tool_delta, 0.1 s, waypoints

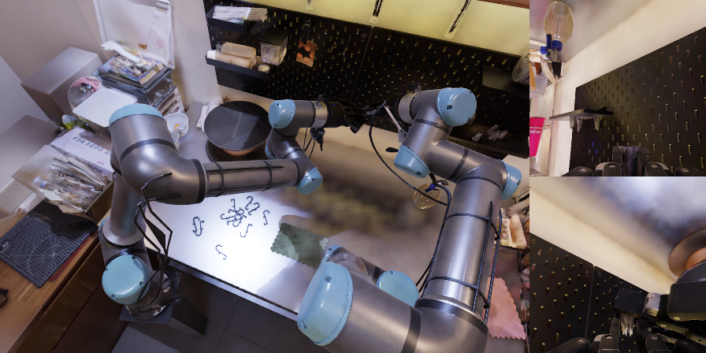R 320 616 661, -23 67 70, -95 0 -30, 18. L 318 644 663, 91 29 29, -30 0 95, 16. Camera 1038, 0 83 56, 100 0 0

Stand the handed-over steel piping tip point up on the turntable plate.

R490499490500500500505 L500500499499501500484
